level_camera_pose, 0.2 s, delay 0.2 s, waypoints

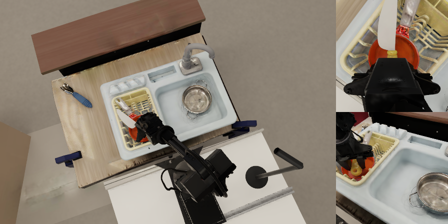R -79 937 213, -22 97 12, 52 1 85, 26. Camera 1001, 0 96 28, 100 0 0
R480734303478597512552501585026

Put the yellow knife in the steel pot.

R490722310477596514551500586000
